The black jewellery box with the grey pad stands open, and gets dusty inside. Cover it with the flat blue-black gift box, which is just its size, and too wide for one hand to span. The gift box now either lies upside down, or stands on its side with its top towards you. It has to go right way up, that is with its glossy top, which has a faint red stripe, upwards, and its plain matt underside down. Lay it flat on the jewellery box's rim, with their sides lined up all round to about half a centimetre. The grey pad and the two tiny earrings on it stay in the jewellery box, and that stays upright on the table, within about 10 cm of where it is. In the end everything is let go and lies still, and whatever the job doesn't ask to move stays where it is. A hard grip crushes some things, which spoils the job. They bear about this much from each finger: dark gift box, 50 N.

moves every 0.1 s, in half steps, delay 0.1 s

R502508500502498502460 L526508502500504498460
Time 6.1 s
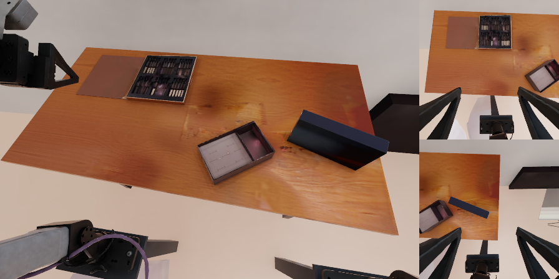C561 R598561296507588547599501484090 L423559321507586550599501485090

R504516500504498504460 L554516505501508494460
R508530501505494507460 L602534509501512490460
R508534503511490509460 L633542512503514486460
R506534505517486512460 L649544518508514483460
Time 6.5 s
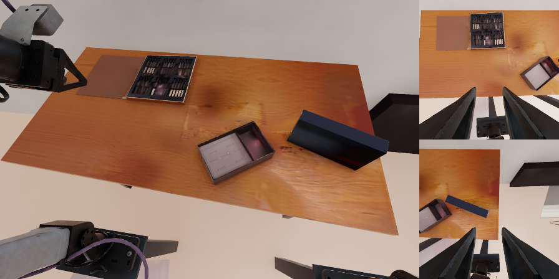C561 R600566296505589545599503483032 L433564321513587548597498476032

R503532508521484512478 L650540524510512481478
R503532512523480514500 L648538532512510477500
R503532514523480514500 L653542536510510477500
R505536514525478514500 L655550538508512475500
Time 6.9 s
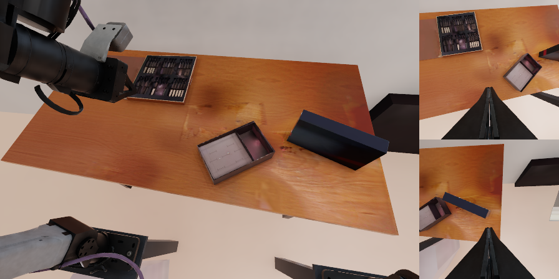C561 R602575294497588548598511486000 L459573322527585545592490462000

R503538514525478514500 L659552539510516475500
R503540514527476515500 L659552539511520471500
R503538514527476515500 L663550537511522469500
R505544514529476517500 L667550538511526465500
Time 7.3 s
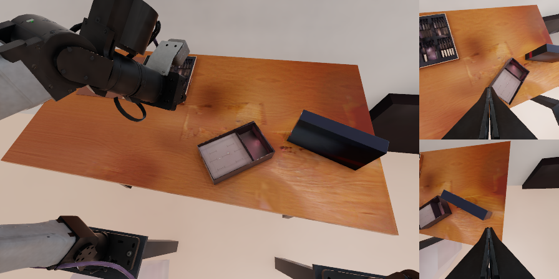C561 R605584294487583554598520492000 L483584325540581542586483452000

R507552515528474519500 L670552534511532463500
R505558514528472523500 L668556532512536461500
R505560514530472523500 L668558528512540459500
R503564512534470525500 L669562524512548453500
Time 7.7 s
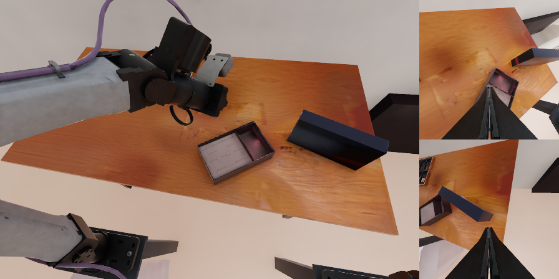C561 R607595294474577558595531501000 L507597330556574536575473439000

R503568510538468528500 L667564521515556449500
R499568512539468530500 L657558518517562445500
R493568513543466532500 L649544514522568440500
R481552514541470530500 L626518506524566440500
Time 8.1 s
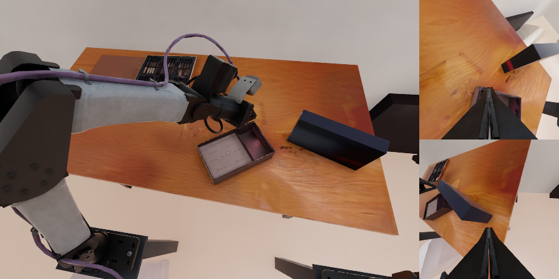C561 R610611294454563562587545518000 L531619333578561517549459423000

R474536516540474528500 L603502497523562442500
R474512520536480521500 L579486489521552450500
R474498524532484519500 L562488482518546457500
R472490522524488518500 L544496478513536469500
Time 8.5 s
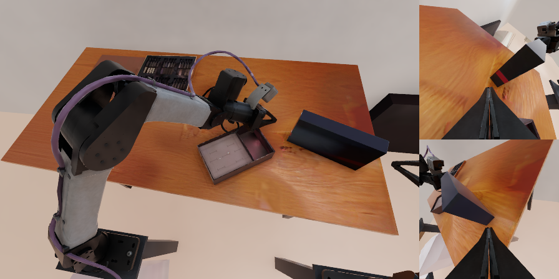C561 R608620295442551563580550533000 L543622333591541501521457412000

R468486521518492518500 L534506477508528479500
R466484517514494517500 L524514478503520488500
R470484515511498515500 L520512482503514492500
R479486510507500515500 L516516483500512496500
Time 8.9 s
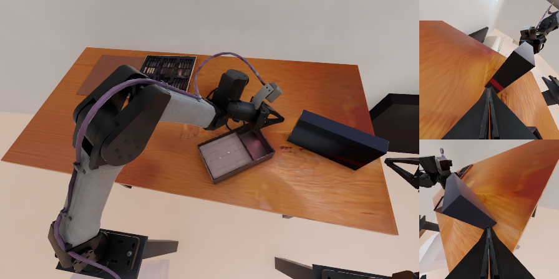C561 R605620298438545564577549540000 L547621332595531493507459409000

R482490504505500514500 L511514485500510498500
R484488503503500514500 L509516485498508500500
R484488503503502514500 L507514487498508500500
R484488503503502514500 L507514487500506500500
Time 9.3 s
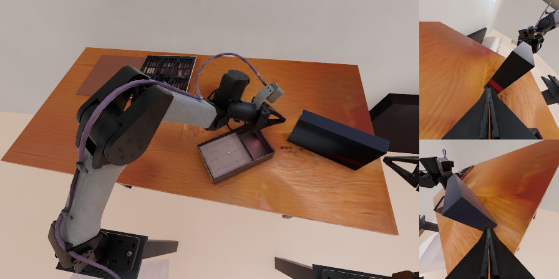C561 R605620298437544564577549542000 L548621331595530492505460409000

R484490503503502514500 L507514487498506500500
R484488501501500516500 L507514487498506500500
R484488501501500516500 L507516487498506500500
R484488501501500516500 L507514487500506500500
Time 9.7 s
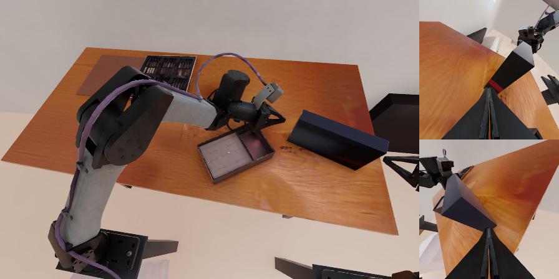C561 R605620298438544565577548542000 L548621331595530492505460409000

R484488501501500516500 L507514487498506500500
R484488501501500516500 L507514487498506500500
R484488501501502516500 L507516487498506500500
R484486503501502516500 L507516489498506500500
R484486503501500514500 L507516487498506500500
R484486501501500514500 L507514487498506500500
R484486501501500514500 L507514489498506500500
R484486501501502514500 L507514487498506500500
R484486501501502514500 L507516487498506500500
R484486501501502514500 L507514489498506500500
R484486501501500514500 L507514489498506500500
R484486501501500514500 L507516487498506500500
R486488501501500514500 L507516489498506500500
R486490501501500514500 L507514489498506500500
R488490501499500512500 L507514489498506500500
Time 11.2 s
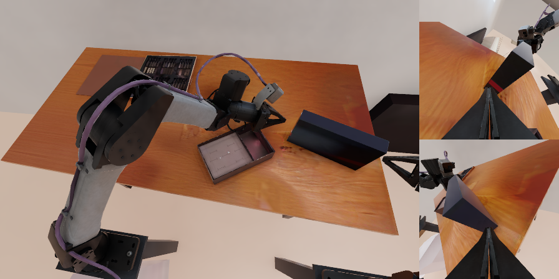C561 R604620298437542565576549542000 L548621331595530492505460409000

R488492501499500512500 L507516487498506500500
R488492499499500512500 L507516487498506500500
R483484506501502508500 L518518484500502502500
R477476514506502505500 L530520479500500502500
R470476515506502505500 L536520477
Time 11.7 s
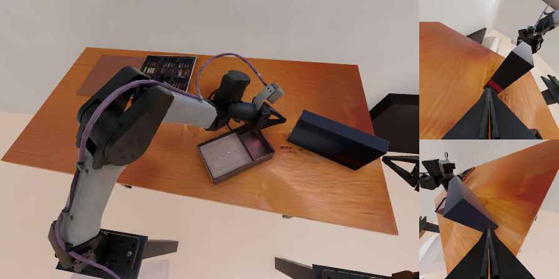C561 R604620299437542565576550542000 L549621331595530492505460408000

R474474518506502503500 L534518479
R479478514506502505500 L530518475496504502500
R477484510503500508500 L527516470496506502500
R474486504501498512500 L526514460494512501500
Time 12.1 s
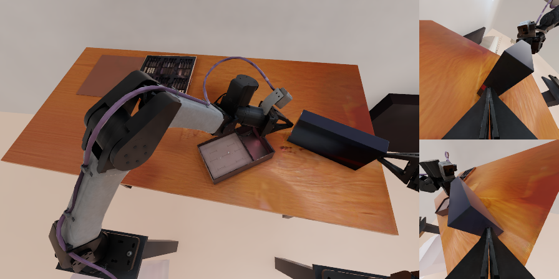C561 R600619300437542565576549542000 L553622327595530491503461408000

R472484501501496512500 L527512450494516499500
R470484501501496514500 L529500446494518497500
R466484499501496516500 L532490439496520496500
R466484501502496518500 L534468439499522494500
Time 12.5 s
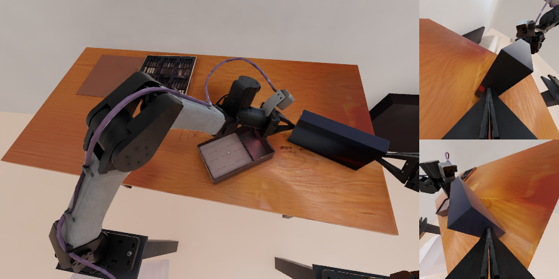C561 R599619300436542565576550542000 L554622326595530490503460408000

R466484501502496520500 L536448437501524490500
R470464501502496520500 L534432439501524490500
R472442501502496522500 L532416439501524488500
R472424503502498520500 L530394436501524488500
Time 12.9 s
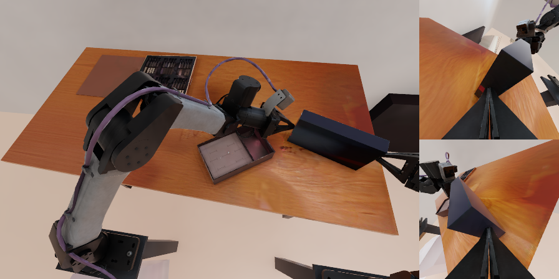C561 R599618300436541565575551541000 L554622326594531490504459409000

R473408506504498518500 L532374439501526484500
R472420503505498516500 L532382441504526482500
R472442503502498518500 L531400443504524482500
R468464501500496520500 L531422443503524484500
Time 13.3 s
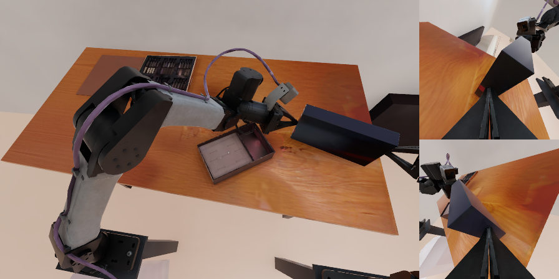C561 R600611301437541566576549542000 L554615325594531489503459409000

R468474499500496522500 L529432442503524484500
R468474499500496520500 L531430443503524484500
R470474501500496520500 L531430443503524484500
R470474501500496520500 L531428443503524484500
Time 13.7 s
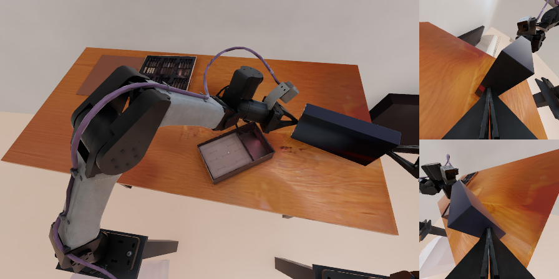C561 R600610301437541566576550542000 L554615325594532489503458409000

R470474501502496520500 L531428443506524482500
R472474501502496518500 L531426443506524482500
R472474503502496518500 L533426443506524482500
R464456501487500527500 L521410444493524487500
R456440498475504536500 L509394443480522494500
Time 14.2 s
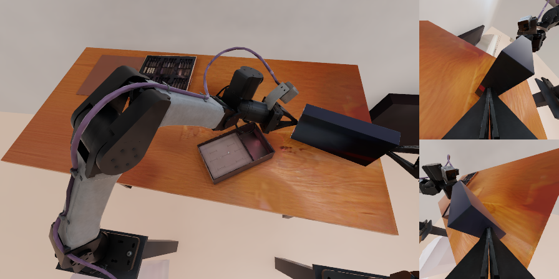C561 R599610301436541565575551541000 L554615325594532489504458410000

R433418504453508548500 L475376439456512502500
R415404510439510557500 L445360441439500508500
R390416518428502560500 L413366444433484506500
R378436519422498559500 L397388444433472504500
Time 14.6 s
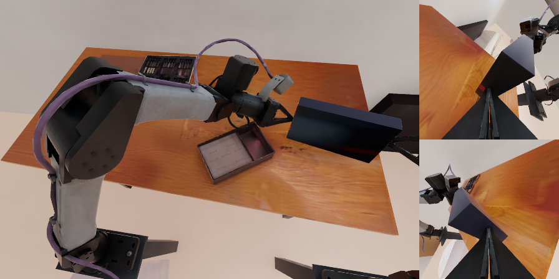C561 R593600303433542561568567529000 L546606324592537488514440421000

R369472522412494556500 L391418442434464500500
R367494524409492554500 L393438446434458498500
R365500526407492548500 L396450450434454494500
R365502524408492542500 L400452457437452490500
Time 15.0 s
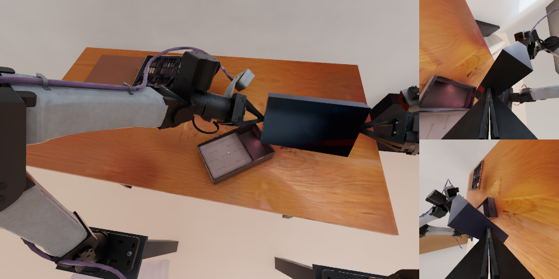C561 R575596309421546541552585505000 L524599317591541498535419453000

R361496521409492534500 L405452461439452484500
R362490519409492528500 L407452463439450482500
R360496517406492521500 L411460464440450478500
R356504513404492517500 L415468466438450476500
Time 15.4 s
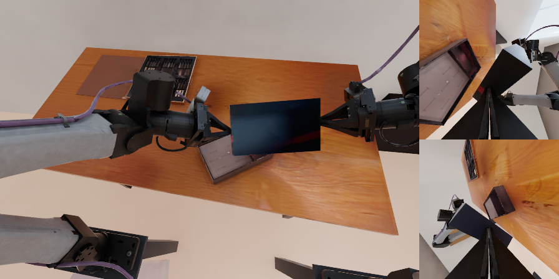C561 R556598316414547518542587474000 L504598309590543510544410495000

R367516506401498511500 L431476469436460472500
R377526501399502507500 L444480475439470468500
R404538495411506504500 L467504487444482471500
R420548495425508503500 L482524496454490474500
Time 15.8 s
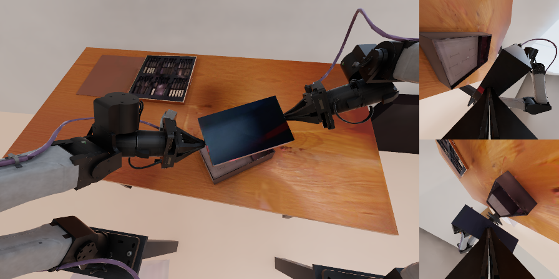C561 R539602322412548498541571443000 L490602303589543517534414538000

R446554479445506505500 L500528504476498480500
R458554472463500507500 L509522511494500483500
R467540471477498506500 L515500513507502485500
R473530471481496506500 L515486515513502485500
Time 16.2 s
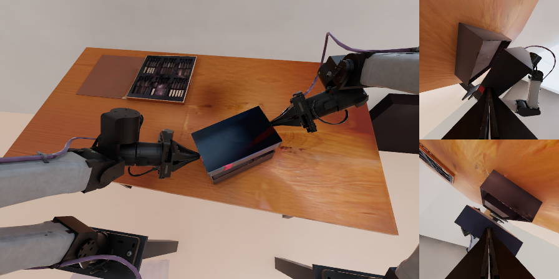C561 R534612322413548491538556427000 L486613301589544512529424558000

R472514473485494507500 L514472517515502487500
R472508475485494507500 L514466517517504488500
R472504473485494509500 L514464517517504488500
R472504473485494507500 L514464517517504488500
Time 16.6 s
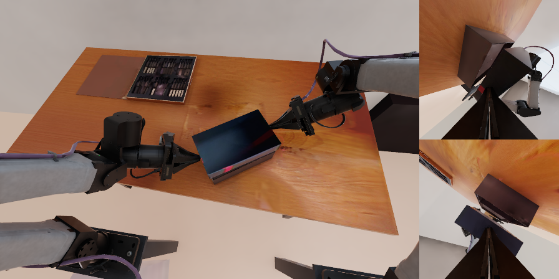C561 R534614322413548492538555426000 L486615300589543512529425559000

R472502473485494507500 L514464517517504488500
R470502473485494507500 L514464517515504487500
R472502473485494509500 L514464517515504487500
R473502471485494509500 L515464515515504487500
R472510475487494509500 L518470520519502490500
R472516481489492509500 L522476522521500490500
R473524483489492509500 L524482522521498490500
R475528486491492511500 L524484518521500490500
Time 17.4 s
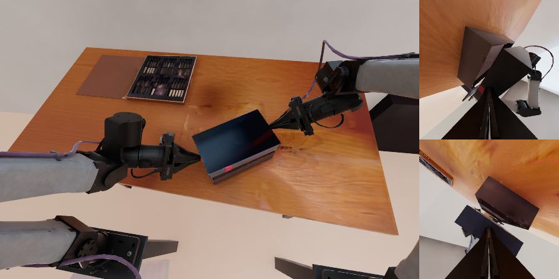C561 R534616322413548492538556426000 L486616301589543512529424559000

R475524484491492511500 L524480520521500490500
R476518482491494509500 L524474522521500488500
R476516478489494509500 L520476522519500490500
R474516474489494509500 L518478522517500492500
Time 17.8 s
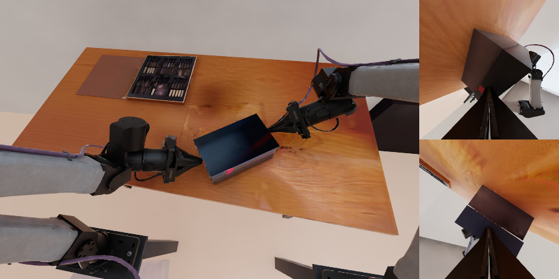C561 R534620323413548491538556426000 L487619300589544513529425559000

R475514472485494509500 L516478520517500492500
R475510470485494509500 L516476520517500492500
R475510470485492507500 L514476519515500493500
R475510470485492507500 L514476519515500493500
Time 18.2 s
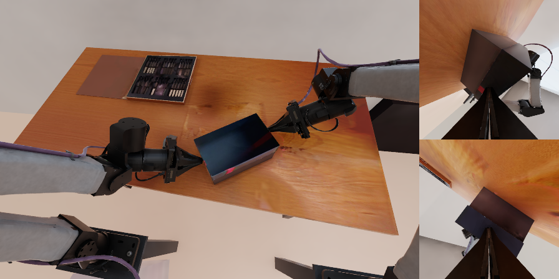C561 R534621323412548492538556426000 L487619300589543513528424558000

R475510470485492507500 L514476519515500493500
R475510470485492507500 L514478517515500493500
R475510470485492507500 L514478517515500493500
R475510470485492507500 L514476519515500493500
R486514479490496503500 L509488509508500497500
R497520488494498499500 L504500500502502500500
R509516495494498497500 L499498492498502500500
R518510502494500495500 L492496483496504500500
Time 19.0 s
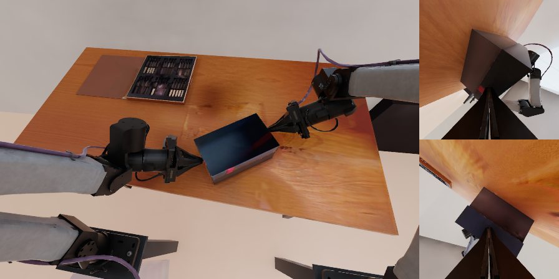C561 R534621323412548492538557427000 L487619300589543513528424558000

R532504503492498495500 L478494472494506501500
R542498504492498495500 L465494461492508501500
R554476507492498497500 L457472462492508501500
R556458501490498497500 L455454464492508501500
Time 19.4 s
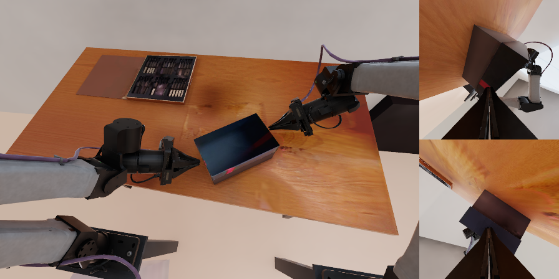C561 R538620325413548492538556426000 L485617298589543513528424558000

R544420502498496498500 L464424473498506498500
R534392503504496496500 L474402481502506496500
R518416496 L485432487498506498500
R511442487 L493468485494506501500
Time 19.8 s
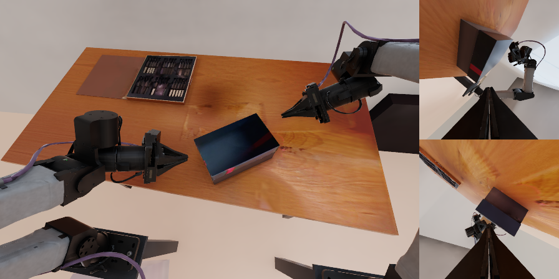C561 R544610330413549494538558428000 L479603297591540516526420553000

R508468483 L496506480486506503500
R507478485 L497510484488504503500
R507480491 L499502490494504499500
R507480493 L501500492
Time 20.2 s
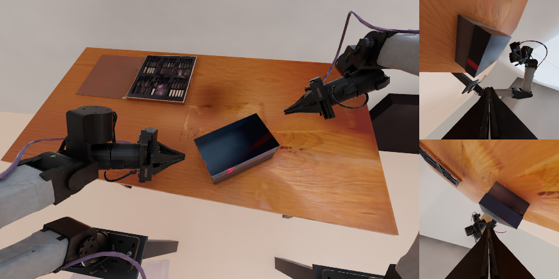C561 R544607329413549492539557427000 L479602296590541514527422556000

R507480493 L501498494
R507480493 L501498492
R507480495 L501498494
R507480495 L501498494
R507480495 L501498494
R507480495 L501498492
R507480495 L501498492
R507480495 L501498494
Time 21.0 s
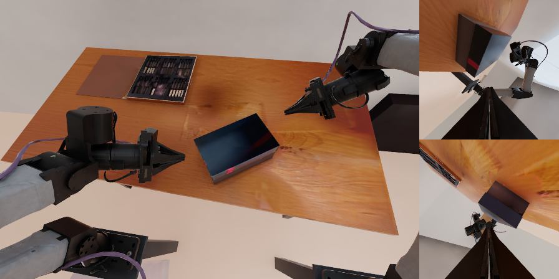C561 R545606328413549492539556427000 L479602296590541513527422556000

R506482499 L501498494
R504488498 L500498496
R502496500 L500498496
L500498496
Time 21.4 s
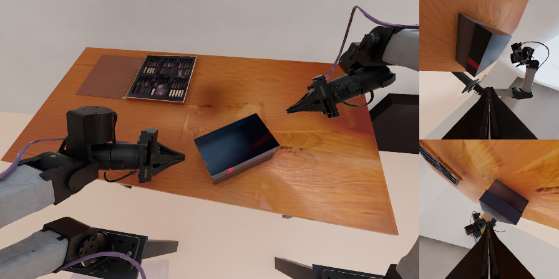C561 R545604328414550492540557428000 L479602296590541513527422556000

L500498496
L500498496
hold
hold
hold
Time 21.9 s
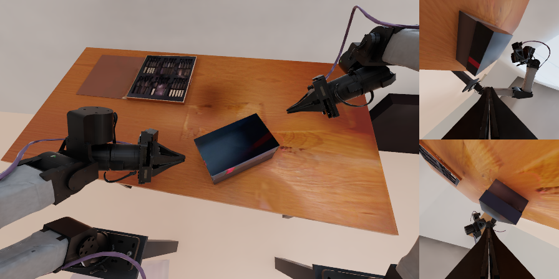C561 R545604328414550492540557428000 L479602295591541512528422556000

hold
hold
hold
hold
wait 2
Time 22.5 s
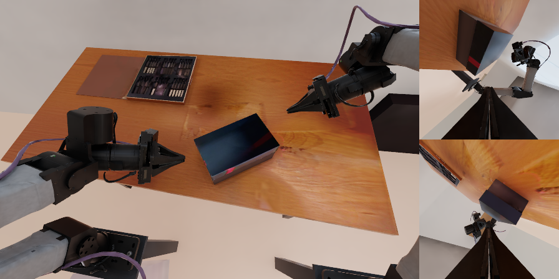C561 R545604328414550492540557428000 L479602295591541512528422556000

hold
hold
hold
hold
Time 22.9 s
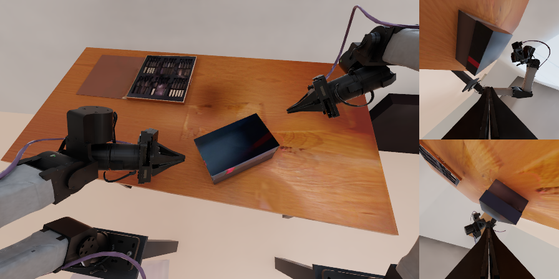C561 R545604328414550492540557428000 L479602295591541512528422556000

hold
hold
hold
hold
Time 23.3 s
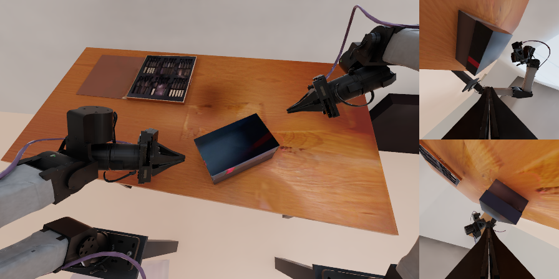C561 R545604328414550492540557428000 L479602295591541512528422556000

done
